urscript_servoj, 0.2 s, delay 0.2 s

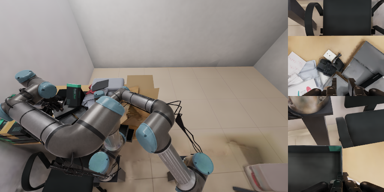R joints 140 -46 66 -97 -72 56, 289 375 89, -37 5 -93, 14 99 0, 3. L joints -27 -84 -101 -85 90 61, 321 637 303, 0 0 -100, -3 100 0, 24. Camera -120 53 987, 64 -1 -77, -1 -100 1
servoj([2.4372, -0.8114, 1.1528, -1.6975, -1.2483, 0.9788]) # right
rq_move(247) # right
servoj([-0.4717, -1.4591, -1.7697, -1.4853, 1.5693, 1.0674]) # left
rq_move(184) # left

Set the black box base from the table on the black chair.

servoj([2.4638, -0.7148, 0.9752, -1.6099, -1.2520, 0.9578]) # right
rq_move(255) # right
rq_move(185) # left
